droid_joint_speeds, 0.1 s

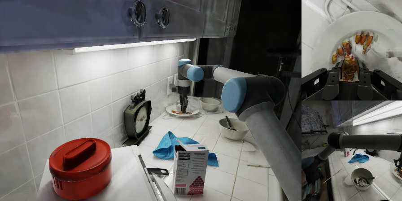R joints -240 -34 36 -90 -92 -78, 659 530 39, 0 -5 -100, 95 31 -2, 26. Camera -467 455 500, 91 23 -34, 25 -97 2

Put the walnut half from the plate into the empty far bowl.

[-0.09, -0.17, -0.06, 0.11, 0.06, 0.32, 0.70]
